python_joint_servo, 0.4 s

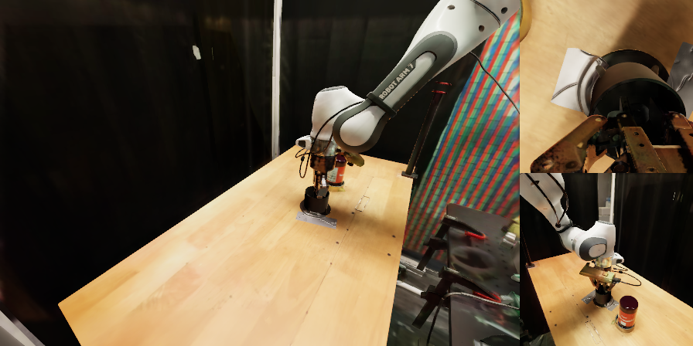R joints 6 27 2 -120 -1 147 -27, 572 88 48, -2 1 -100, -58 82 2, 25. Camera 350 660 472, 56 -67 -49, -77 -64 -1
arm.servo_j([0.105, 0.472, 0.041, -2.089, -0.010, 2.562, -0.473])
arm.gripper.move(0.025)

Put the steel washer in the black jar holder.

arm.servo_j([0.109, 0.486, 0.037, -2.093, -0.016, 2.599, -0.467])
arm.gripper.move(0.040)
